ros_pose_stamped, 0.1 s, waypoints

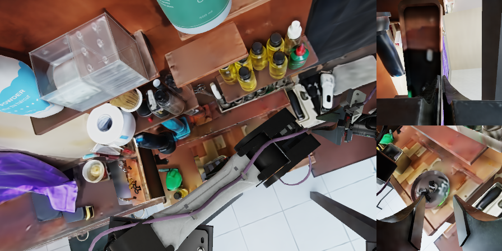R 282 -106 176, 23 95 -24, 90 -29 -32, 41. L 119 197 213, -30 86 -40, -95 -26 16, 3. Camera 147 20 1070, 14 28 -95, 4 -96 -27
right_pose: {position: {x: 0.2824, y: -0.1060, z: 0.1764}, orientation: {x: -0.690, y: -0.377, z: -0.414, w: 0.459}}
right_gripper: {position: 0.0405}
left_pose: {position: {x: 0.1188, y: 0.1967, z: 0.2131}, orientation: {x: -0.638, y: 0.542, z: 0.472, w: 0.275}}
left_gripper: {position: 0.0029}

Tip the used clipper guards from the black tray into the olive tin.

right_pose: {position: {x: 0.2819, y: -0.1063, z: 0.1763}, orientation: {x: -0.689, y: -0.377, z: -0.419, w: 0.456}}
right_gripper: {position: 0.0403}
left_pose: {position: {x: 0.1424, y: 0.1420, z: 0.1927}, orientation: {x: -0.820, y: 0.384, z: 0.311, w: 0.289}}
left_gripper: {position: 0.0000}
